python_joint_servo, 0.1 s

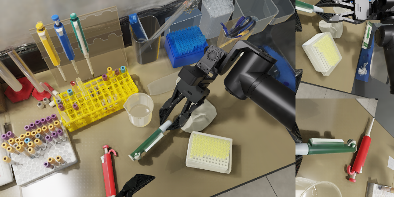R joints -34 -37 41 -68 -6 -14 88, 393 -147 58, -31 68 -66, 92 38 -4, 21. L joints -41 61 -77 -157 65 39 31, 211 -58 200, 33 -76 -56, -92 -40 0, 60. Camera 150 2 832, 40 -15 -90, -35 -94 0
right.servo_j([-0.601, -0.645, 0.711, -1.179, -0.107, -0.238, 1.536])
right.gripper.move(0.021)
left.servo_j([-0.711, 1.057, -1.344, -2.737, 1.130, 0.684, 0.545])
left.gripper.move(0.060)

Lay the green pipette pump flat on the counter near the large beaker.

right.servo_j([-0.633, -0.600, 0.764, -1.035, -0.098, -0.330, 1.509])
right.gripper.move(0.003)
